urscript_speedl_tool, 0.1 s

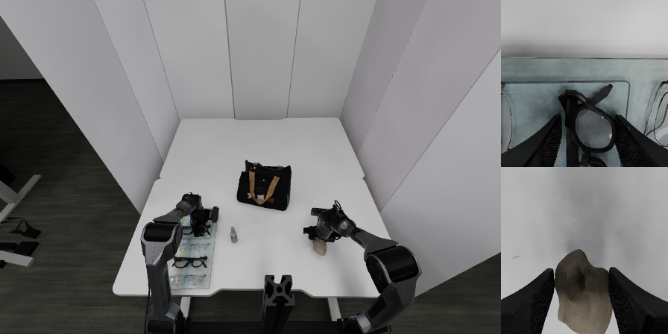R 268 895 433, 3 99 14, 99 -1 -16, 51. L -243 946 507, 1 100 -2, 0 -2 -100, 48. Camera 973, -1 72 69, 100 2 0

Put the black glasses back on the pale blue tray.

speedl(in_tool([0.000, 0.000, 0.000, 0.00, 0.00, 0.00]), a=5) # right
rq_move(152) # right
speedl(in_tool([0.000, 0.000, 0.000, 0.00, 0.00, 0.00]), a=5) # left
rq_move(148) # left
